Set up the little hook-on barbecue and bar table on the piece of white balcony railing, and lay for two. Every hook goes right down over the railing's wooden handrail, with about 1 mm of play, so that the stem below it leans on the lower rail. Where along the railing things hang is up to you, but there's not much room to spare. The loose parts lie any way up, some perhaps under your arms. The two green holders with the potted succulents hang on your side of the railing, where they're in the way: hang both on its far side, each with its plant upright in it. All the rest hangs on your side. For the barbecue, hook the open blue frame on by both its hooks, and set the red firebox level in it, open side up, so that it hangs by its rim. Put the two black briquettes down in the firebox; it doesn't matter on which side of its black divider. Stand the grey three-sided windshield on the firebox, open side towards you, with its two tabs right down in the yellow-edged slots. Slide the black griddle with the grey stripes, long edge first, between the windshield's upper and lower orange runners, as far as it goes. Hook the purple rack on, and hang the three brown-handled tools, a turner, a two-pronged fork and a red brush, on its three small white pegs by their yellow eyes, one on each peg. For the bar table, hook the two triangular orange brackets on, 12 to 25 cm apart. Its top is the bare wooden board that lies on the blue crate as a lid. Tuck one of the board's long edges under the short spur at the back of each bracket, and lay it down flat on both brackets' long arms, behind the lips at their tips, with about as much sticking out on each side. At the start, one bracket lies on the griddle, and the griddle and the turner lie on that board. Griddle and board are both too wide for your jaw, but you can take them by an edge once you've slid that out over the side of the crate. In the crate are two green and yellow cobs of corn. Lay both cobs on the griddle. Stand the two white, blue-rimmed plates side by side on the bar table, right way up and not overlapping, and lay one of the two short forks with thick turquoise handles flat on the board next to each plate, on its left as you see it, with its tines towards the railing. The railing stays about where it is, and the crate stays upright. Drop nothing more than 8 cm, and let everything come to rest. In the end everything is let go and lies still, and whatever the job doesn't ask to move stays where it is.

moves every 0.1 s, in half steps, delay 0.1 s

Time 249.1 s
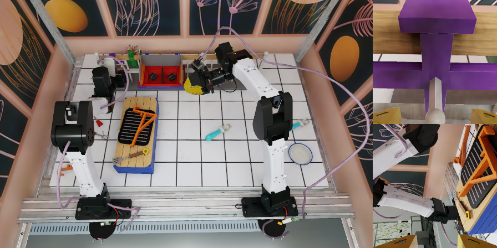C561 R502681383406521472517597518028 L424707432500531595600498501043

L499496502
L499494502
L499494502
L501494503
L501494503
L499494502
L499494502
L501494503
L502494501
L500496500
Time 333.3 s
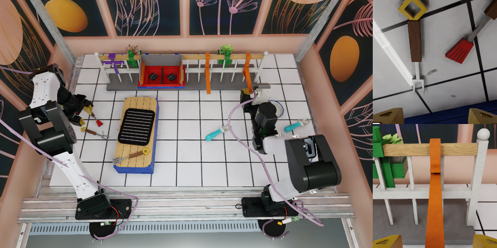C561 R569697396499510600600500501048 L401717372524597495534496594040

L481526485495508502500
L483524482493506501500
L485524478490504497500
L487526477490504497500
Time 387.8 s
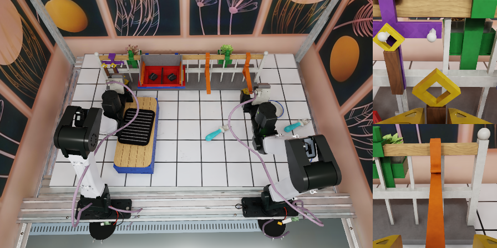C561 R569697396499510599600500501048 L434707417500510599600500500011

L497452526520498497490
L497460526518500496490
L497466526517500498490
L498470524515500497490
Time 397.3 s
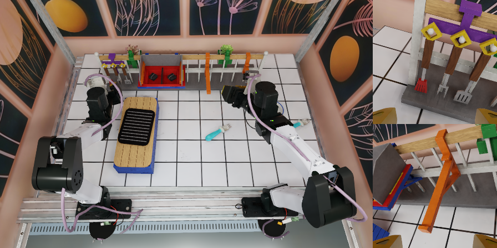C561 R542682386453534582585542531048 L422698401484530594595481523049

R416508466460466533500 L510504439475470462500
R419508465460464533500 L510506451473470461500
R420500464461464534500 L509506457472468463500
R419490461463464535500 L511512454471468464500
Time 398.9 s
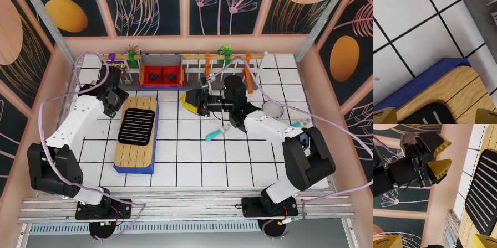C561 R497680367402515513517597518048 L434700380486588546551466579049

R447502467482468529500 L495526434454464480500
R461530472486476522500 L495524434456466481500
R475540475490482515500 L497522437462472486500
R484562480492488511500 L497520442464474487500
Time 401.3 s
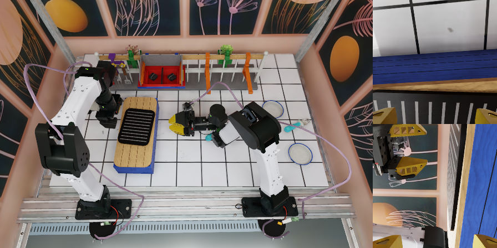C561 R486711362400499495498600503048 L434706366500600500509499600049

R500522491495498497500
R500514491
R501506494
hold
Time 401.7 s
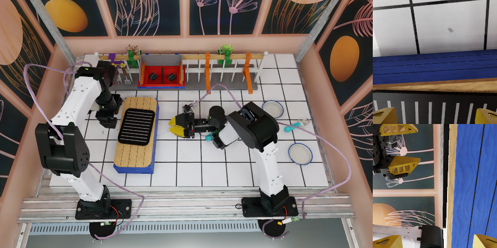C561 R486714362400500494500600500048 L434706366500600500509499600049

hold
hold
hold
hold
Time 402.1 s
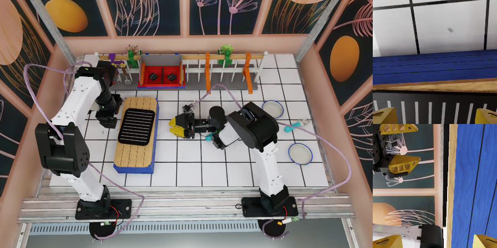C561 R486714361400500494500600500048 L434706366500600500509499600049

L499518506
L498532508503500499500
L498532508
L500538509
L500534513
L501536512
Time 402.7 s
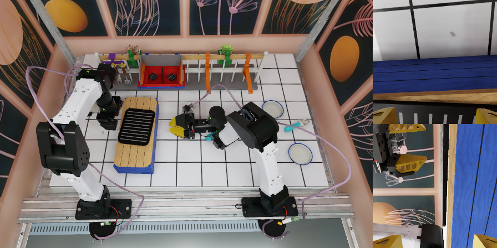C561 R486714361400500494500600500048 L433710366500600500508500600049

L501530512
L502526510
L502524510
L502526508
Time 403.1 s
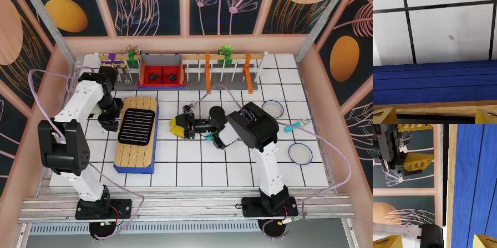C561 R486714361400500494500600500048 L433713366500600500508500600049

L502522505
L502518501
L502512496500502500500
L501508498
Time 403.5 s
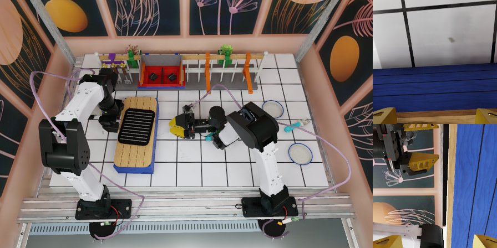C561 R486714361400500494500600500048 L433716366500600500508500600049

L502506501
L502506501
L502506501
L502506501
L502506501
L502506501
L502504501
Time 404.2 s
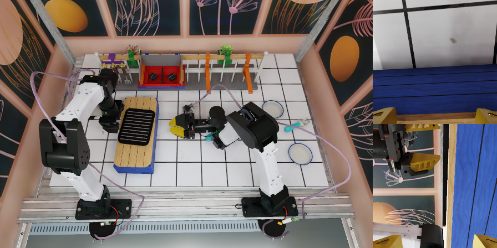C561 R486714361400500494500600500048 L433716366500600500508500600049

hold
hold
hold
L511498497
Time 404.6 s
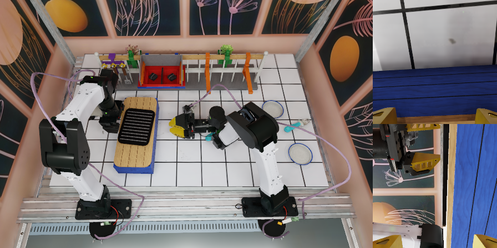C561 R486714361400500494500600500048 L433717366500600500509500600049

L521498495
L526498494
L533498493
L533498493
L533496493
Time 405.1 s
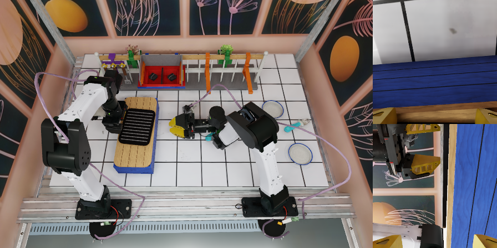C561 R486714361400500494500600500048 L437717366500600500511500599049

L536496492
L537496490
L537496490
L537496490
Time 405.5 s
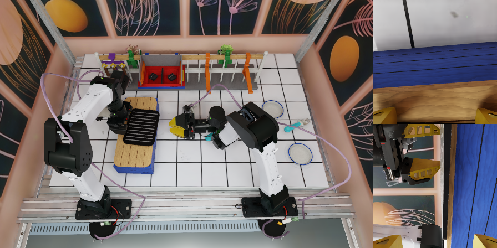C561 R486714361400500494500600500048 L441717365499600500511500599049

L537496490
L537496490
L529496493
L519496494
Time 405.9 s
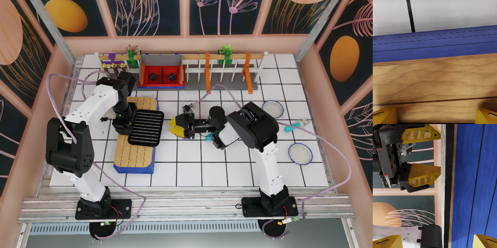C561 R486714361400500494500600500048 L446717364499600500511500599049

L511476497
L509454496
L509434496
L507418495
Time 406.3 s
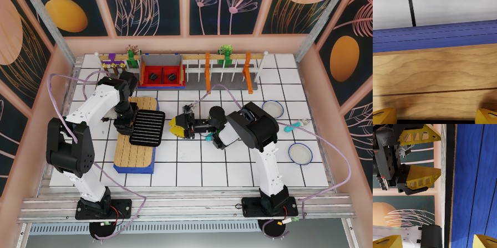C561 R486714361400500494500600500048 L447715364500600501510499599049

L505434491
L502456483
L501474480494498499500
L502478483
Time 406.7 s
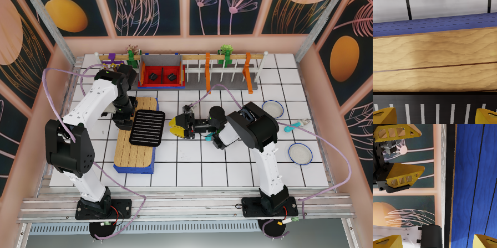C561 R486714361400500494500600500048 L447709365500600502510498599049

L504476488
L503476490
L504480493
L503484495
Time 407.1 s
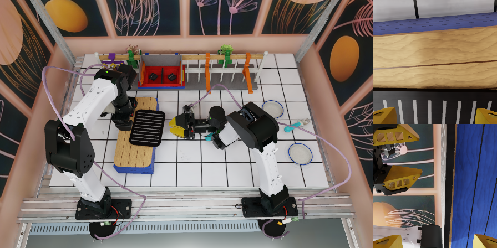C561 R486714361400500494500600500048 L447708364500600500510500599049

L502490496
L500492500
L499492502
L499494502
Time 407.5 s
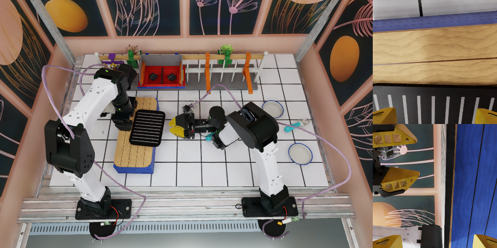C561 R486714361400500494500600500048 L448707363500600499509501600049

L499494502
L499496502
hold
hold
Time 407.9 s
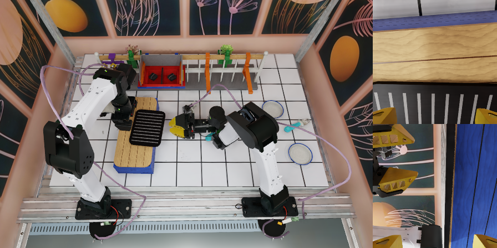C561 R486714361400500494500600500048 L448706363501600500509500600049

hold
R484496512500504500500
R470492522502506501500
R470492522502506501500
R461496522502506501500
R463508519498506499500
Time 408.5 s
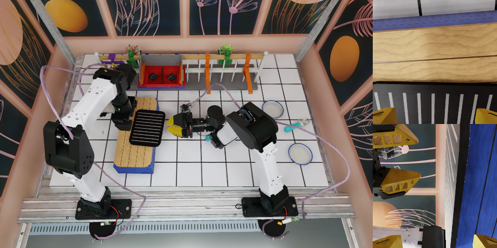C561 R483713361400499493499600501048 L448706363501600500509500600049

R460514515498506499500
R466520516496506498500
R476528512495506497500
R481528510493504496500
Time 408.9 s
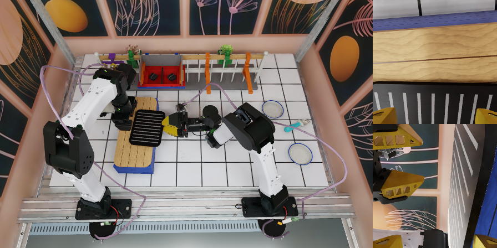C561 R479711361400498493497600503048 L448706363501600500509500600049

R481526506495502497500
R481524501495500497500
R479522500
R484518505
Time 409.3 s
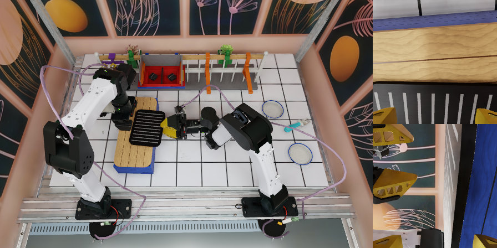C561 R478714359400499492499600501048 L448706363501600500509500600049

R486516509
R489514512
R491514513
R490514515
R490514515
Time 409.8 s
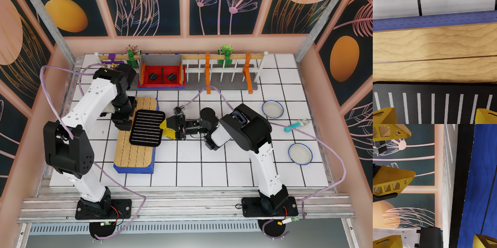C561 R477714359400499491499600501048 L448706363501600500509500600049

R492512511
R494506508
R496502503
hold
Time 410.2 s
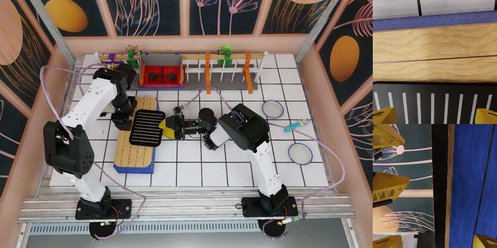C561 R476716360400499493499600500048 L448706363501600500509500600049

hold
hold
R500502500499498497460
R500502500499498497460
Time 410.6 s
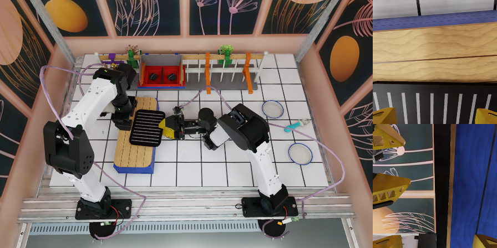C561 R476716360400499493499600500038 L448706364501600500509500600049

R500502500499498497473
R501500498500498500494
hold
hold
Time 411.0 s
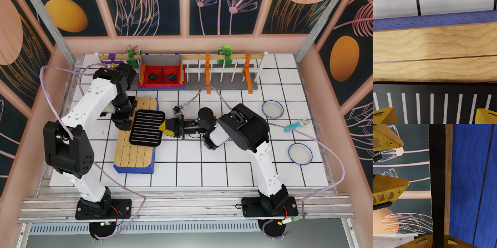C561 R476716360400500493500600500005 L448706364501600500509500600049

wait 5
R502486501 L488492496497498501500
R502472501502502501497 L479482493
R505466498498506499497 L468464492495500502500
R511460497496510495497 L457448491492502502500
R517436493495522497497 L452428492496508503500
R523416492497532501497 L448424488497514501500
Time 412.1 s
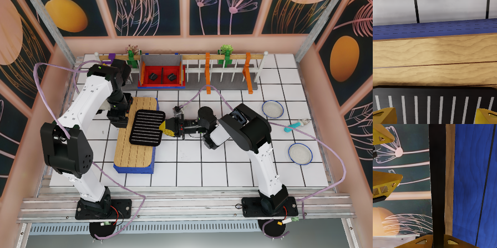C561 R476715360400502494502600497005 L444701365501600502508498600049

R526396489503544506497 L450434487500522500500
R529380488510552510497 L452438488504530500500
R535372482515556515497 L463456489511536501500
R541370479517560516497 L471468491513540500500
